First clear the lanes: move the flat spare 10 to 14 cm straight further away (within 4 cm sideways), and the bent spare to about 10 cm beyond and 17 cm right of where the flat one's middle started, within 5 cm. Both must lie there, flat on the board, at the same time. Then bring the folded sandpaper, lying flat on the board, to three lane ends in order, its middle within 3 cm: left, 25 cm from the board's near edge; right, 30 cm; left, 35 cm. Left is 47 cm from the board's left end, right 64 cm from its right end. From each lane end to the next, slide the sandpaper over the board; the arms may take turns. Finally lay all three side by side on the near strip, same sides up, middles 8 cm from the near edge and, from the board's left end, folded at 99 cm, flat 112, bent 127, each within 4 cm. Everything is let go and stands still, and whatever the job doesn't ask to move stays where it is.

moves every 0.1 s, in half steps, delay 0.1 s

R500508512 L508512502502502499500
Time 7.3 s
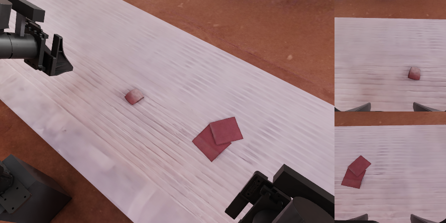C559 R548621264548565559578500437074 L427617359545563563581500441074

R500516523502496499500 L517524501502504499500
R502530546502494499495 L531548505503508498500
R501548563502492499495 L540570501502512499500
R501570574498492501494 L550584502502514499500
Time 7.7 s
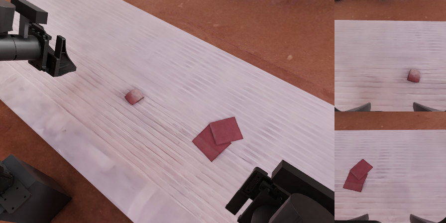C559 R548619266548562562578500438072 L429619360547561563580500441074

R503580573498492501500 L555582506503514498500
R505576574500494500494 L561582512507516496500
R508570575503494498500 L561584512507516496500
R507566577503494498495 L561582512506518494500
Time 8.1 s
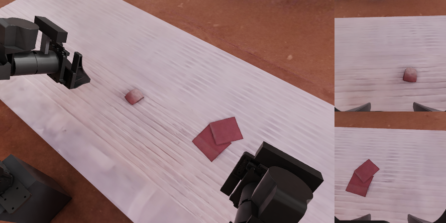C559 R547629279544562565583500444063 L436632360551561561576500435074

R506568579503494498500 L563580511507518493500
R505570577502494496495 L565578510507518493500
R504570575502494496500 L564580508507518493500
R503570573502494499495 L562578506507518493500
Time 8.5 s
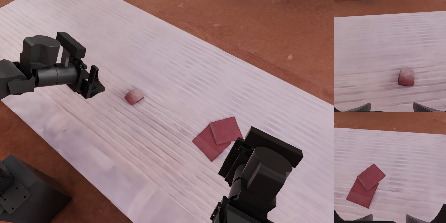C559 R548636291542559569585500448057 L445644362557558558571500430074

R503572573502494499500 L560578506507518493500
R503570573502492499500 L557576505507518493500
R503560578505492497500 L556572503507518493500
R503550582507490496495 L542554500506514494500
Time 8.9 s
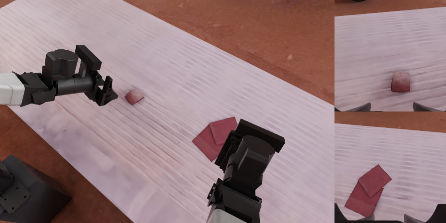C559 R548647301539559571587500451051 L453656363563555555566500425074

R504544587509490495495 L528538497505512497500
R502544583509490495493 L516522495503508498500
R500544573507490496500 L509518495502506499500
R498542558503490498500 L501524490499506503500
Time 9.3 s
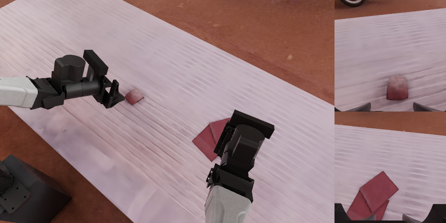C559 R549654313538556574589500455044 L458659364567551555563500423074

R497530537502492499500 L497530488496506505500
R496526533501494497500 L496534486495504508500
R494526529501494497500 L496534486495504508500
R494532532499494498500 L494532487495504508500
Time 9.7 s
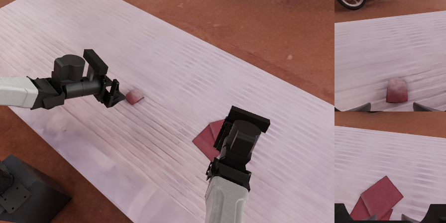C559 R550656319536553576590501457043 L459659364567550554563500422074

R494538525497494499500 L494522490496502505500
R495538522496494500500 L497508495
R494536520496494500500
R493532516497494499500
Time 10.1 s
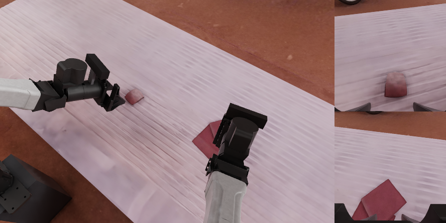C559 R550658322536552577591500458043 L458662363567553553562501421074

R492532517497494499500
R492534517496494500500
R491536512496494500500
R491534508496496500500
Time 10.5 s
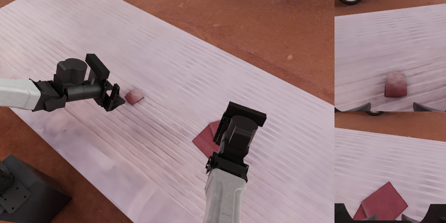C559 R551659324535551578591500459043 L458662363567553553562501421074

R490530504494496501500
R490530504494496501500
R489532502494496501500
R489530502494496501500
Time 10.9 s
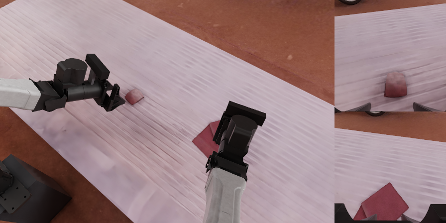C559 R551659325535551579591500459043 L458662363567553552562501421074

R491528501494496501500
R494520501
R497508499
hold
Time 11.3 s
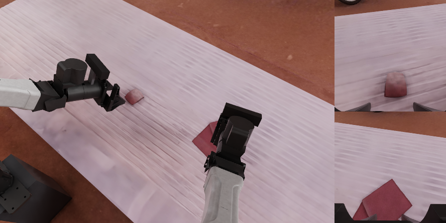C559 R549663325534553578592500461043 L458662363567553552562501421074

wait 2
L505502504
L510504505500502500500
L511504507
R501500502 L518506510
R502502503 L523502514502504499500
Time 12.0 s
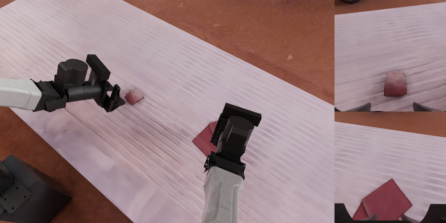C559 R549663325533553578592500461043 L458664363566554552561500421074

R503502505 L524496516
R504508510 L524494516502504496500
R505514511 L525494518504504495500
R504520510 L525496518505504497500
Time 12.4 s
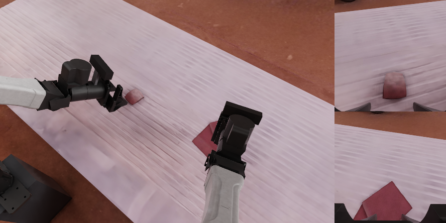C559 R550662327534552578592500461043 L460665363567554551560500420074

R502522511 L525496518505504497500
R502520511 L528492518505504497500
R503516512 L529488520506504494500
R503516512 L529490520506504494500
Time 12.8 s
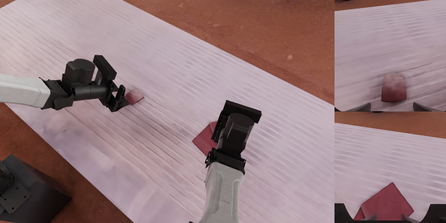C559 R550664329533553578592500461043 L462666364567555550560499420074

R505516511 L528494518505504497500
R504516510 L528494518505504497500
R504520510 L528494518507504496500
R504520510 L526494519505504497500
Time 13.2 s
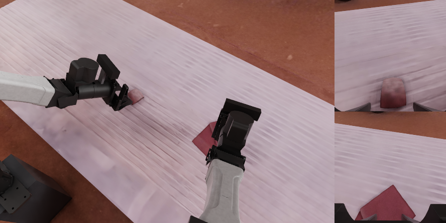C559 R551665331533552578592500461043 L464667366568555549559499419074

R502520511 L525496518505504497500
R504520510 L526496519505504497500
R504520510 L525498518505504497500
R502520508 L524500516505504497500
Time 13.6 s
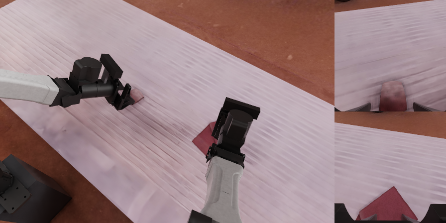C559 R551666333533552578592500461043 L466668367568555548558499419074

R504524507 L524502516507504496500
R503526505 L524502516506504494500
R503524505 L522500517506504494500
R503522505 L522498517506504494500
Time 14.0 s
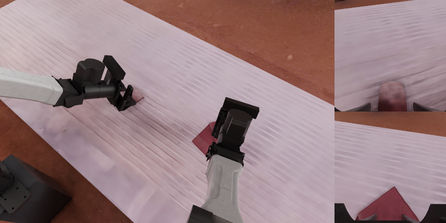C559 R552669334533553578592500461043 L467670367568556547557499418074

R504520507 L523498519509504495500
R504516510 L521498520509502495500
R504518507 L518502517507502496500
R504518507 L517502516506502494500
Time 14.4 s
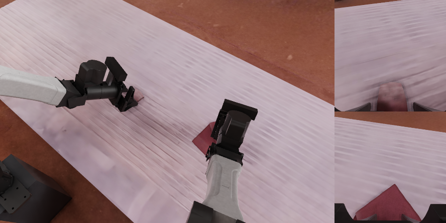C559 R552672334532554577592500462043 L468672367569556547556499417074

R503516505 L517502516506502494500
R502520503 L516504514506502494500
R501526502 L513508513507502496500
R502528499 L510512513505502497500
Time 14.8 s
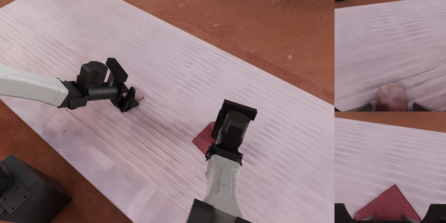C559 R552673335533553578592500462043 L469673368570554547556499417074

R500500500500500500500 L500500500500500500500
R500500500 L500500500
hold
hold
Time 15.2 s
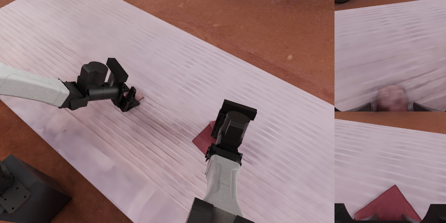C559 R552673336533552579592500462043 L470673369570553547556500417074

R501504497
R499510494
R498516492
R499518491
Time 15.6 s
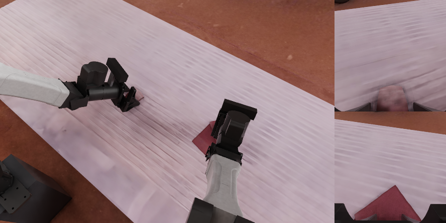C559 R552673336533552579592500462043 L470673369570553547556500417074

R499522491497502502500
R498528489
R498530489
R498536489
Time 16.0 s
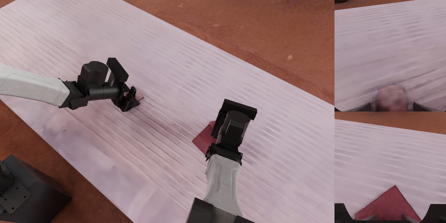C559 R552673336533552579592500462043 L470673369570554547556500417074

R498542489
R498542489
R497548488
R496554486495502503500
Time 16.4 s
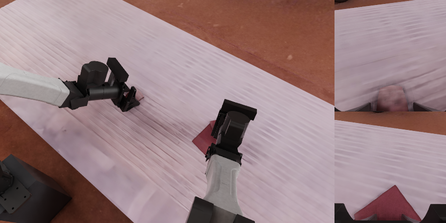C559 R552673336533551579592500462043 L470673369570554547556500417074

R495556484493502504500
R496562482491502505500
R494568478491502505500
R493570476489502505500
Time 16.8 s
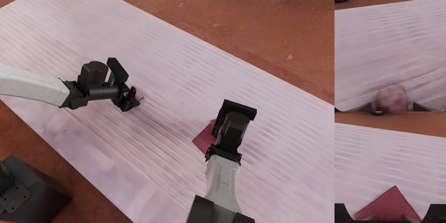C559 R553673338534549581592500462043 L470673369570554547556500417074

R500500500500500500500
R500500500500500500500
hold
hold
